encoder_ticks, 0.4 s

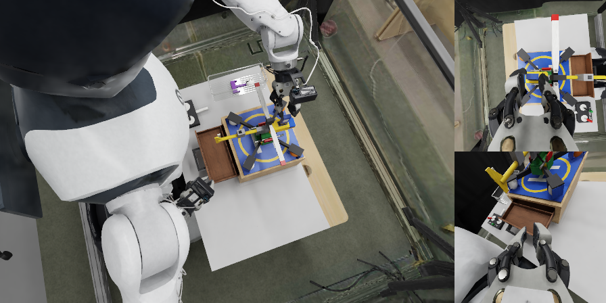R joints -119 -25 31 -125 -49 29 -31, 126 -105 199, 73 55 -40, 46 -83 -31, 12. L joints -4 -57 16 -83 22 -40 -17, 435 -1 313, -5 -70 -72, -100 8 -1, 24. Camera 145 -257 1072, 8 25 -96, 95 -32 0
700,1764,2399,624,1493,2375,1694,12,2000,1395,2233,1099,2293,1595,1855,24

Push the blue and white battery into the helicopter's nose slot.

686,1770,2418,627,1658,2281,1725,11,1998,1395,2238,1099,2293,1595,1859,0
